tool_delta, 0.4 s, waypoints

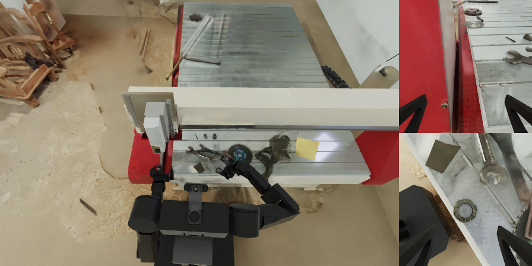R 176 1278 564, -47 82 31, 55 0 84, 77. L -214 1272 572, 5 35 94, 100 0 -6, 99. Camera 1351, 1 83 55, 100 -1 0

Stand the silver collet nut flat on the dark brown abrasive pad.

R498500559500500500501 L500498499
